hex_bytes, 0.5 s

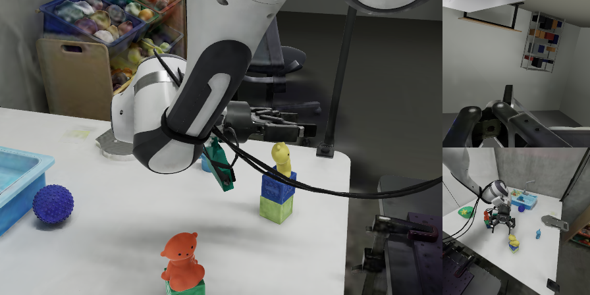R 155 388 750, 97 14 20, -23 20 95, 79. Camera 644, 0 50 86, 100 0 0

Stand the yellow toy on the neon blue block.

7FC80380280080080017C
